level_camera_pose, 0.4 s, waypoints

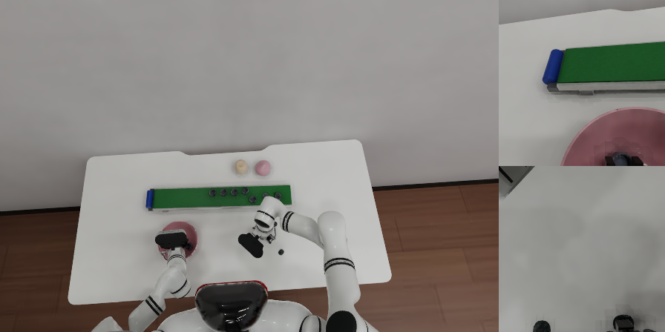R 39 1277 257, 0 100 0, -75 0 66, 1. L -293 1256 249, -23 80 56, 97 18 14, 23. Camera 1296, -1 92 40, 100 1 0
R510819314500600500425500566001 L427814312477580556597518514023

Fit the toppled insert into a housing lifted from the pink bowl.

R509813314500600499423500564000 L437795305490588546596520482017
